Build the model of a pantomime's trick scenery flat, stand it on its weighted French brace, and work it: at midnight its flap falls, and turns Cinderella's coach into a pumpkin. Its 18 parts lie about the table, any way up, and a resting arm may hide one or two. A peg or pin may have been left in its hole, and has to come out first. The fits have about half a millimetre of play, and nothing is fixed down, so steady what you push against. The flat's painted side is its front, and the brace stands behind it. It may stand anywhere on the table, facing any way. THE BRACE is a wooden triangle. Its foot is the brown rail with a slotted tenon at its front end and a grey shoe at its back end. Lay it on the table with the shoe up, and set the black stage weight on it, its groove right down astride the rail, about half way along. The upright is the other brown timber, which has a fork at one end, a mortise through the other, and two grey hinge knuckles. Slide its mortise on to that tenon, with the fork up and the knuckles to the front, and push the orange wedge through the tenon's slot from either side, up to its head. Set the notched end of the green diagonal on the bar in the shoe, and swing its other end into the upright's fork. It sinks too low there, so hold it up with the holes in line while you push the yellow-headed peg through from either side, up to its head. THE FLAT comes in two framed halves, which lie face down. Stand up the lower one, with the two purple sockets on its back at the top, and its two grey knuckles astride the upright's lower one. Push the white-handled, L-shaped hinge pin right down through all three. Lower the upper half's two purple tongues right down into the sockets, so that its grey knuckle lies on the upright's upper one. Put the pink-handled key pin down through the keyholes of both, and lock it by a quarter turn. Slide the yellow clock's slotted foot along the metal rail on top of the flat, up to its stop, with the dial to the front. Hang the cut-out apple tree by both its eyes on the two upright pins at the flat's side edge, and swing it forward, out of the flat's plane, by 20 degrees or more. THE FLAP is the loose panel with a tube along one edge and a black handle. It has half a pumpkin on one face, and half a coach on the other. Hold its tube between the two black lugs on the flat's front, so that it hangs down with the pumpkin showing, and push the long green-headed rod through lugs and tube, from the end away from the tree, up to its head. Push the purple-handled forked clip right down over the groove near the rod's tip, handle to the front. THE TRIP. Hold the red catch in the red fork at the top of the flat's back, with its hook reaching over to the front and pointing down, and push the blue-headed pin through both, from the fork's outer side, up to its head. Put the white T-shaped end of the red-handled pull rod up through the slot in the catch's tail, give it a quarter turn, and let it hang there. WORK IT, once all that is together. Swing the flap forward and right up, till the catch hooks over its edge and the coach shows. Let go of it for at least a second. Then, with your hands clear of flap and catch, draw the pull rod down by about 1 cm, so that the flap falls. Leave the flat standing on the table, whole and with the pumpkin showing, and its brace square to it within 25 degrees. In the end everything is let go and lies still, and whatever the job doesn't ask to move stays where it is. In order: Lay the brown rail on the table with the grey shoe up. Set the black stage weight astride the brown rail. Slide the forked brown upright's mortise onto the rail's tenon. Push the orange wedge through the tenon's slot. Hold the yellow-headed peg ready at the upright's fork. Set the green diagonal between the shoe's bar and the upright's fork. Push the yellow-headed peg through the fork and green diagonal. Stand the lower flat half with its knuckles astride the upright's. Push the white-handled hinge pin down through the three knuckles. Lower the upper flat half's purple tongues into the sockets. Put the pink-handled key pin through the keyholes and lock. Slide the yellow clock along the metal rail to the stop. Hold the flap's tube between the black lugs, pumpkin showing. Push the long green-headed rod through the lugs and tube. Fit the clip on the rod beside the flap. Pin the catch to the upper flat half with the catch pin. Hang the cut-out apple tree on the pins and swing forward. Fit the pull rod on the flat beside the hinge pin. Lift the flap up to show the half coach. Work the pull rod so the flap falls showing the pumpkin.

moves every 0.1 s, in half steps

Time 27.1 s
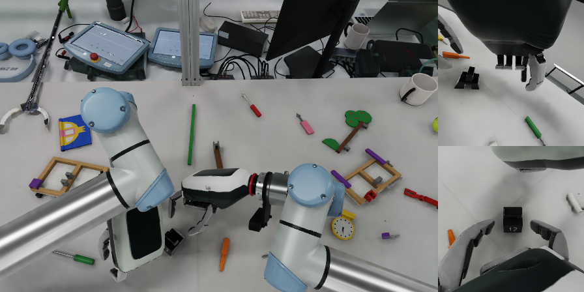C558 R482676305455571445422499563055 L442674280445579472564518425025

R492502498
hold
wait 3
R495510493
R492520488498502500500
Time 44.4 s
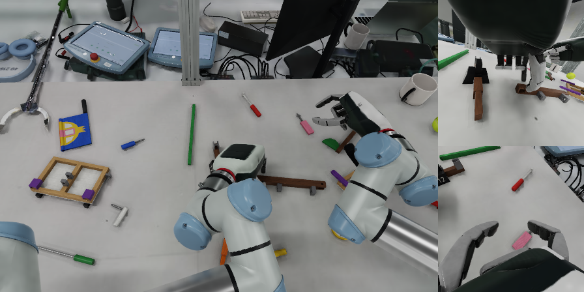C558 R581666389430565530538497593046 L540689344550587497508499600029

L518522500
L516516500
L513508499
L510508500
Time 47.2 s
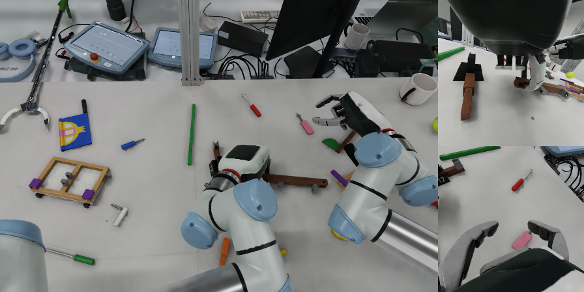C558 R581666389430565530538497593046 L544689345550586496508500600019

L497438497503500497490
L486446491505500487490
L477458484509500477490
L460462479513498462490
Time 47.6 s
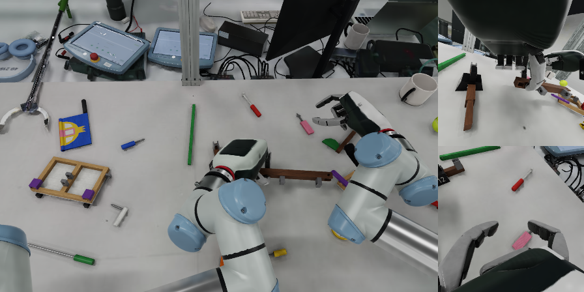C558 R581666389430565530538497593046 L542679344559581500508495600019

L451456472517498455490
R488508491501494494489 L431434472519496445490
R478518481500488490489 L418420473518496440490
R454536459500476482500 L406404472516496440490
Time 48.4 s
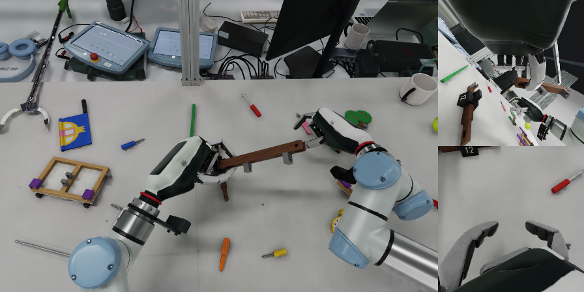C558 R564678373442581513505487599042 L512646334596525514493475597019

R416556401518446457500 L420414472506498464490
R414544398526444459500 L438432476504500474490
R416538399530444458500 L449446480502500480490
R417524403536446459500 L468464487501500488490
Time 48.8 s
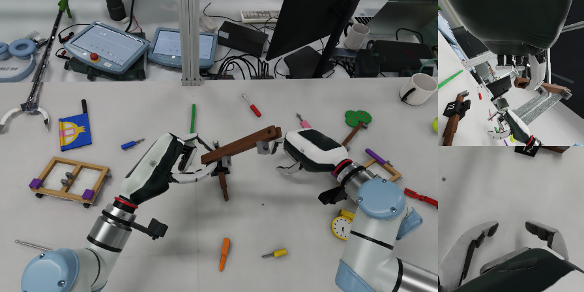C558 R548685355462592511466475591042 L501633331599509515488474596019

R420514410539448462500 L477476491502500492490
R421496414547450466500 L491490494
R419484416553450467500 L497498495
R416462419562452471500
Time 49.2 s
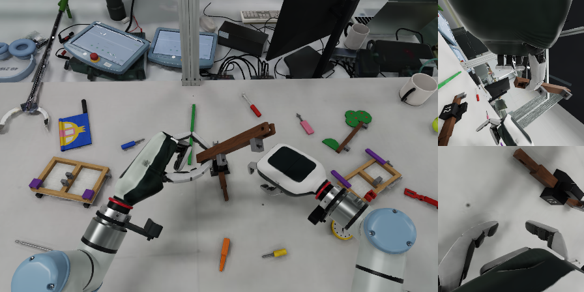C558 R533684339477593530433462564042 L499631330599506515487474596019

R415446423565456474500
R420424428568462481500
R423414431567468485500
R431400435566474490500
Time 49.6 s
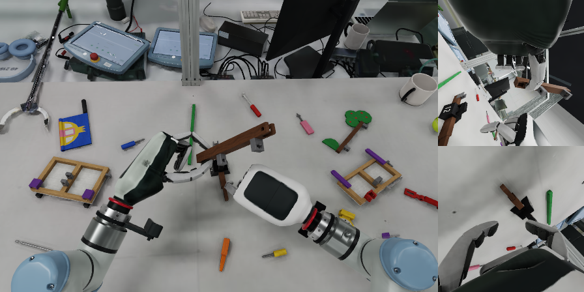C558 R518670326476575561417452527042 L499631330599506515487474596019

R436392438565480494500
R445382442564486498500
R453378444564490500500
R462376450563494504500
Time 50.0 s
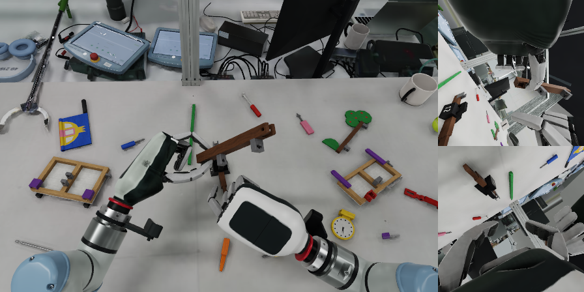C558 R508648316471545584415447499042 L499631330599506515487474596019

R469376454562496508500
R480390471559502509500
R488402483557506511500
R496450516545508510500
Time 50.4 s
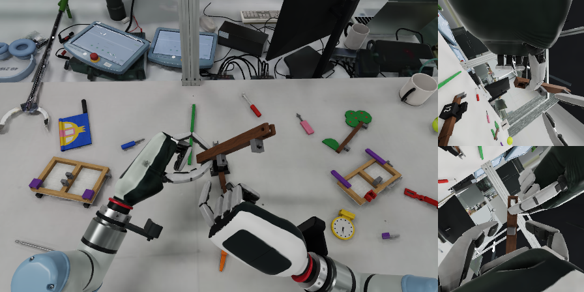C558 R504629311470510595418446480042 L499631330599506515487474596019

R498486534535506508500
R503512542520504504500
R501512531512502503500
R502508517
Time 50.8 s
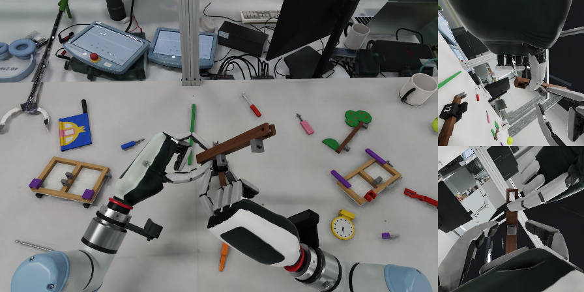C558 R504629317473497596419447475042 L499631330599506515487474596019

R500504508
hold
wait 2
R497500514
R492500525497502503500
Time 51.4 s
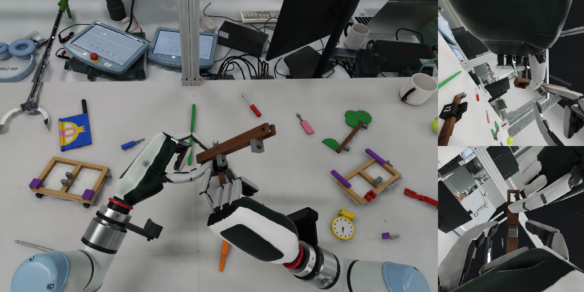C558 R504629318473496596419446475042 L499631330599506515487474596019

R489500539
R489500541497504503500
R491498541
R490498535
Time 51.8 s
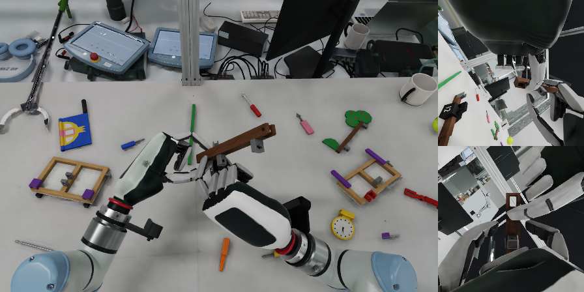C558 R502629325474497597420445477041 L499631330599506515487474596019

R494500527
R494500519
R496502509
R499500504
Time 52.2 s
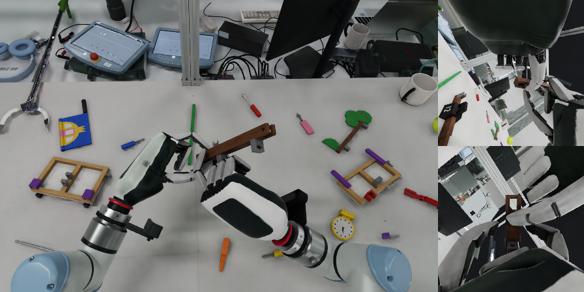C558 R501629329474497597420444477041 L499631330599506515487474596019

hold
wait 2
R500500502500500500491
R498500502500500500491
R497498503500500500486
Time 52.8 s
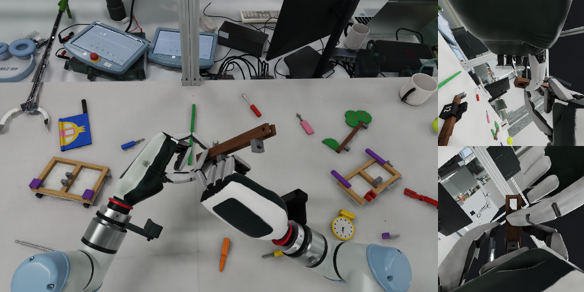C558 R501629329474497597420444477032 L499631330599506515487474596019

R495500505500500500489
R497500503500500500478
R501502504500500500481
R502502502500500500482
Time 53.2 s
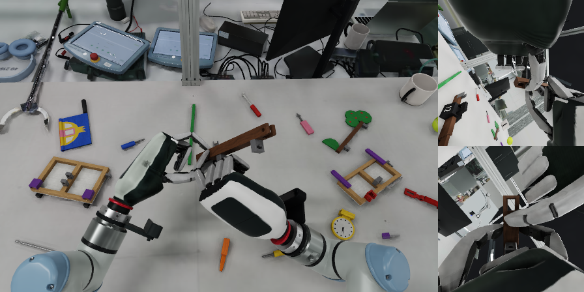C558 R500629329474497597420444477022 L499631330599506515487474596019

R502502502500500500482
R502502502500502500482
hold
hold
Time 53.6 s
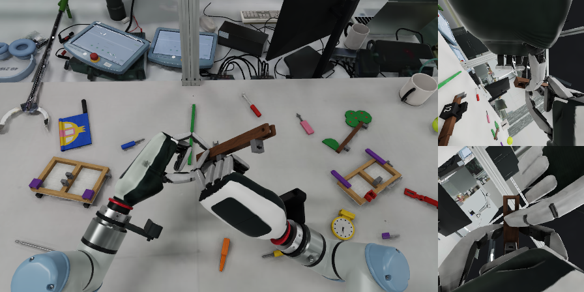C558 R500629329474497597420444477022 L499631330599506515487474596019

hold
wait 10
L500500500500500500514
L500500500500500500507
hold
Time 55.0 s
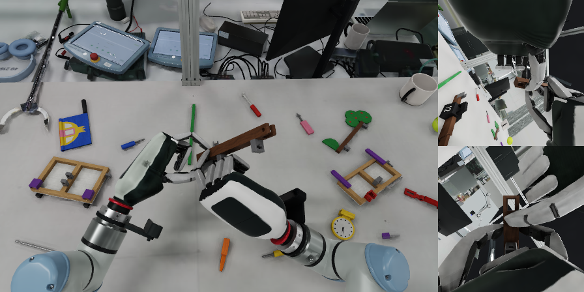C558 R501629330475497597420444477022 L499631330599506515487474596020

hold
hold
hold
L497500497500500500515
L493500496500500500515
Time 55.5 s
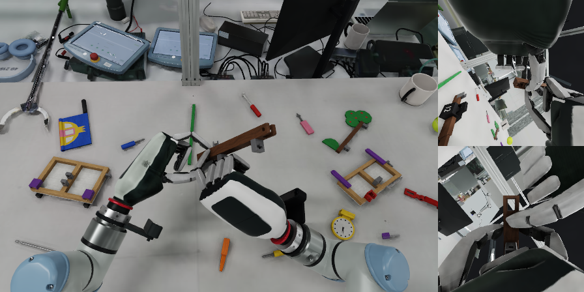C558 R501629330475497597420444478022 L499631330599506515488474596026

L493500496500500500509
L497502497500498500505
hold
hold
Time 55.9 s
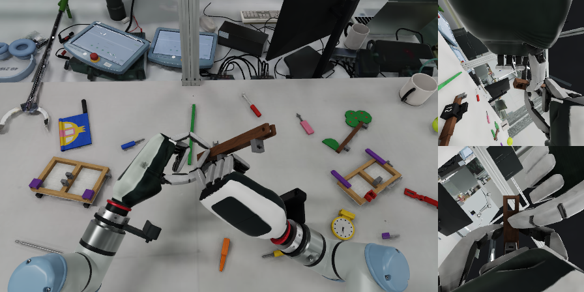C558 R501629330475497597420444478022 L498631329599506515487474596028

hold
hold
L486500499
L472498496
L456498494
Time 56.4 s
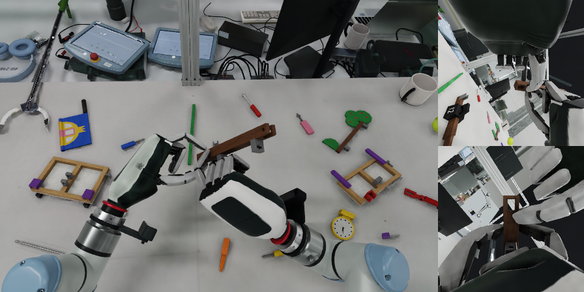C558 R501629330475497597420444478022 L495631328599506515487474596029

L448496494
L454496496
L464496496
L482498500
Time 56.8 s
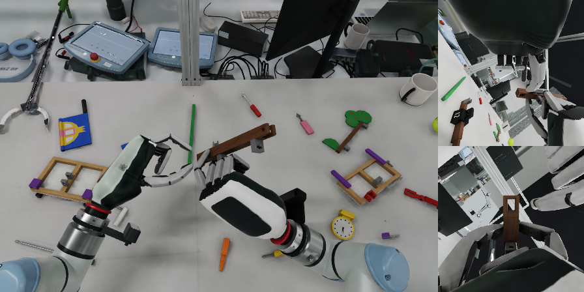C558 R501629330475497597420444478022 L488631327599506515487474596029

L491498502
hold
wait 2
L483496502502502500500
L465494502504506501500
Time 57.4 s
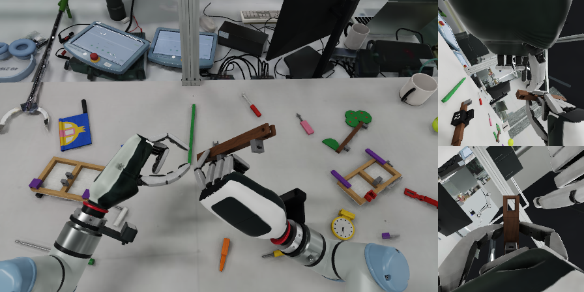C558 R501629330475497597420444478022 L486630328599506515488474596029

L426488502509510504500
L402482498515514507500
R500514500499500496490 L391474483529524515500
R498530498498500489490 L396470468540534521500
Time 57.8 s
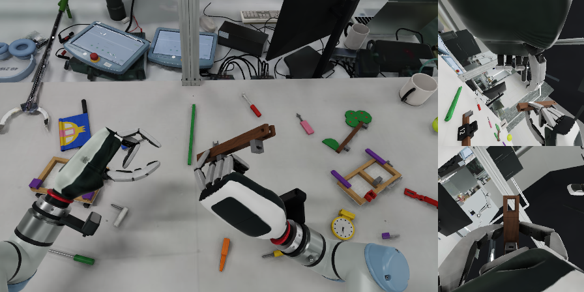C558 R501630330475498597419445478022 L469626326599511504501461592029

R501566496497500477490 L442484456553542528500
R503592495495500470490 L482502451558542532500
R512618492492500461490 L520520455567540532500
R519634488489500457490 L527526461569536528500
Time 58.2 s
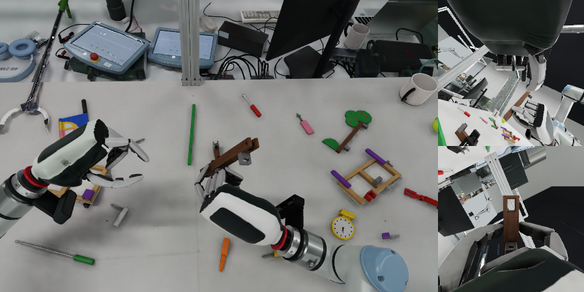C558 R501647329475506597410462479022 L466627317594532486533433567029

R528636486490500455490 L530536476572534527500
R533626483489500457490 L527542481572532527500
R534602485492500465490 L518550494574528525500
R534588485493500470490 L515552499577528522500
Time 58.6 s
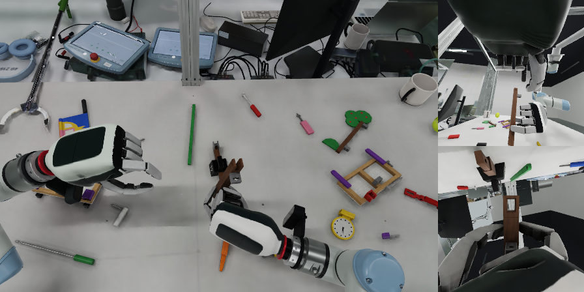C558 R507669326478519596403485481022 L470635314584553489554419523029

R529568488495500476490 L508558512578526520500
R529562488495500478490 L506558518578526520500
R525546491496500483490 L502564527578526520500
R522538493495500487490 L503564531578528518500
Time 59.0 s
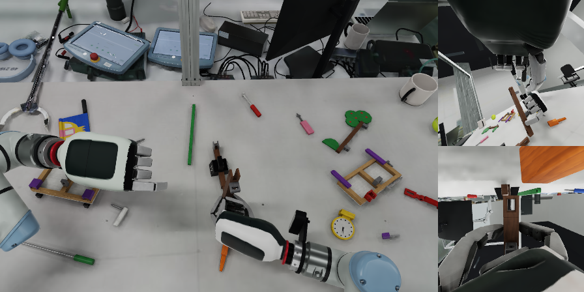C558 R512680324481524595402497481022 L471646317576565505564428473029

R518530494498500489490 L506566536578528516500
R513522495498500491490 L510566537576530515500
R511516496499500494490 L513568540577532513500
R506508499 L517568541575534513500
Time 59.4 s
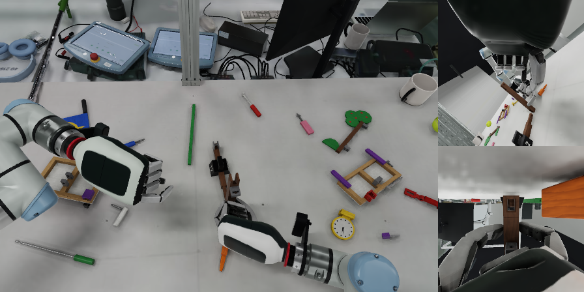C558 R514684323482526595402501481022 L473659324572565523560458432029

L525564543575536511500
L530562542573538513500
L535558545573540511500
L537556543572542510500
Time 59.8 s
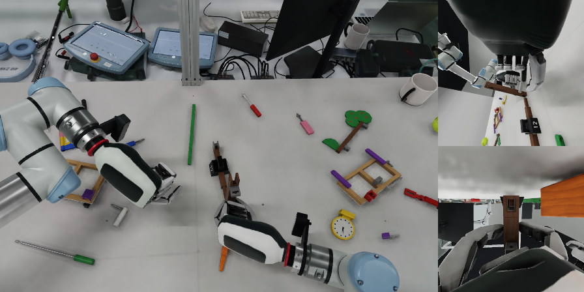C558 R514684323482526595402501481022 L478670332575557534541501409029

L546552543572544508500
L548548544570546508500
L551540546568548509500
L553532545566550509500
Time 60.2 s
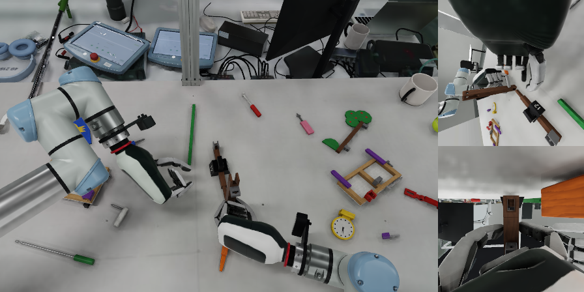C558 R514684323482526595402501481022 L487678341582546534513544411029

L553522547559546509500
L548518544554542508500
L539510536541532507500
L534508530534528506500
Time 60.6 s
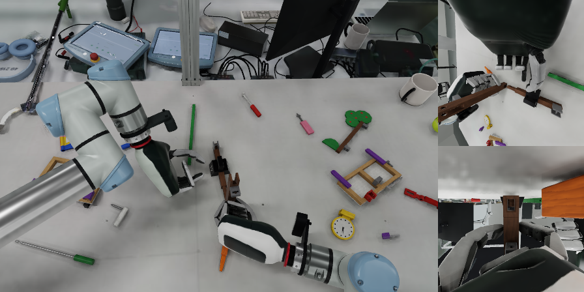C558 R514684323482526595402501481022 L494681349587540527490570429029

L524504520522518503500
L518502512516514502500
L509502504506506499500
L506502499
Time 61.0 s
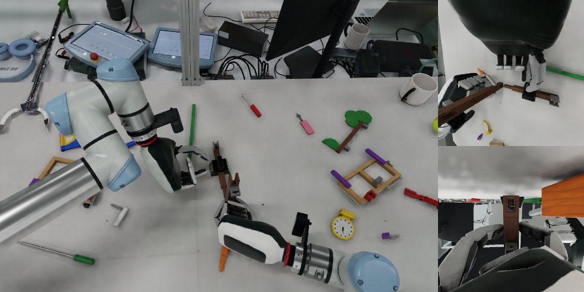C558 R514684323482526595402501481022 L497682351589539524484576437029

L505500497
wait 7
R497504503498500502490
R494508509
R493506511
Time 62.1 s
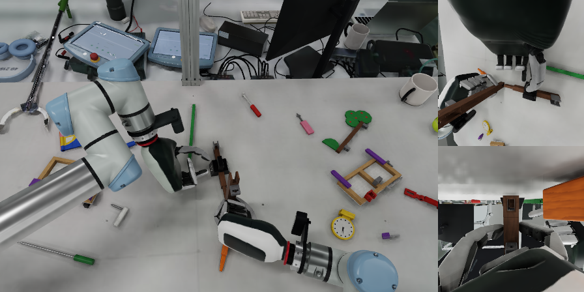C558 R514684324482527595402501481022 L497682351589539524484576437029

R494502509
R497500505
R498502502
hold
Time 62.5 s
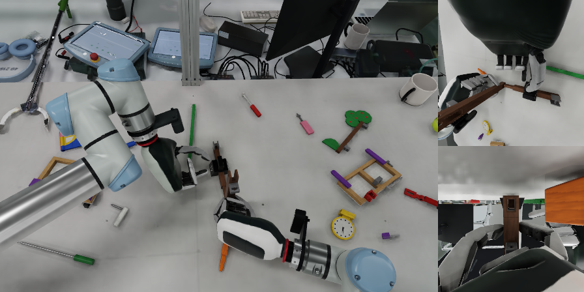C558 R513684325482527595402500481022 L497682351589539524484576437029

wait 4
R498502500
hold
R498502502
R500502502500498502490
hold
R503500505
R503500505
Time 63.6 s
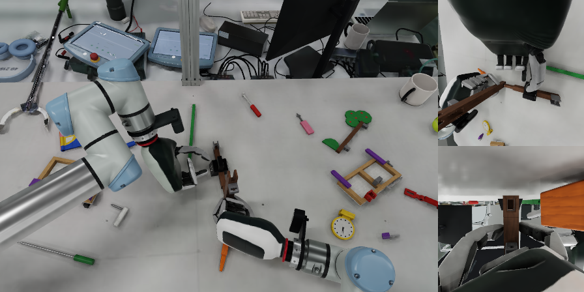C558 R513685325481527594402500480022 L497682351589539524484576437029

R501500506
R499500506
R497500505
R499500504
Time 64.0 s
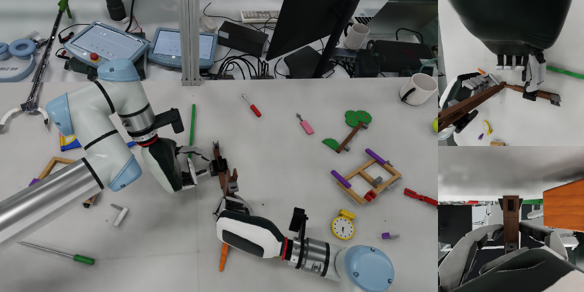C558 R513685326481527594402500480022 L497682351589539524484576437029

R501502504
R501500504
R501500506
R500500508
R499500512
